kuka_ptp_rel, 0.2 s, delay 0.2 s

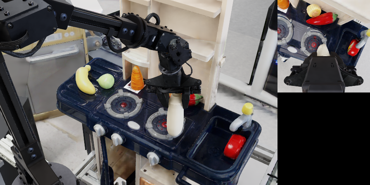R joints -13 -3 35 3 43 -41, 282 -57 97, 27 -3 -96, 42 -90 14, 27. Camera -167 -299 550, 61 45 -65, 59 -81 0

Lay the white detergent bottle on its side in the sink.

PTP_REL {A1 1.98, A2 2.39, A3 -1.64, A4 -9.20, A5 3.38, A6 -3.99}
GRIP(0.0)
